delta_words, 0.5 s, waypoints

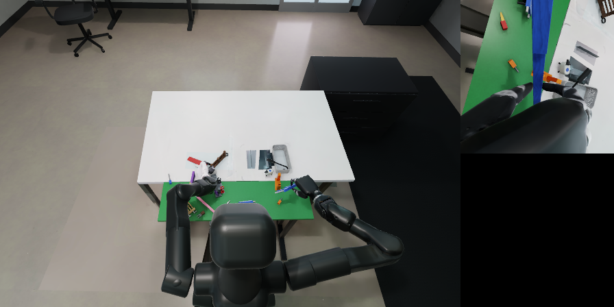R 310 1027 492, -33 89 32, -30 -42 85, 12, tips 3 95 165, 2 129 183, -10 96 122, -27 101 119, -48 106 117. L -104 1197 717, 51 61 61, -77 0 64, 11, tips -4 107 162, -3 141 170, 7 110 114, 24 113 115, 42 111 114. Camera 1249, 1 83 56, 100 -1 0

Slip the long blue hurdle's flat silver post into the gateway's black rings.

R right 0 tipaway 0 close 12t500500500i500500500 L left 14 up 2 near 4 ccw 3 close 11
